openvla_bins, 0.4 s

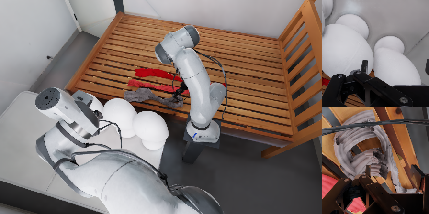R 136 -97 1413, -41 56 72, -65 38 -66, 62. L -332 74 779, -8 29 95, -94 28 -17, 87. Camera 1290, 0 -51 -86

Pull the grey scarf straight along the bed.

104 117 125 155 114 39 179 128 128 128 128 128 128 254
